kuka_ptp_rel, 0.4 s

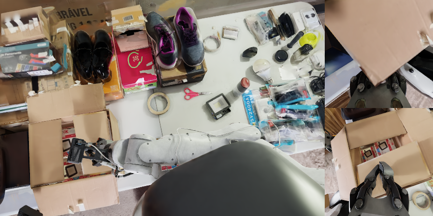R joints -44 -86 22 -97 -58 17 57, 371 212 222, 42 67 -62, 84 -54 -1, 0. L joints -68 13 117 -81 57 -25 45, 273 408 95, 59 -66 -46, -75 -67 0, 0. Camera 184 26 1061, 25 -12 -96, -42 -91 0

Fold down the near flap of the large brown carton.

R: PTP_REL {A1 2.20, A2 14.50, A3 10.34, A4 -5.99, A5 11.82, A6 -15.80, A7 -2.17}
L: PTP_REL {A1 11.61, A2 -29.81, A3 12.07, A4 -15.38, A5 -22.44, A6 15.74, A7 17.52}
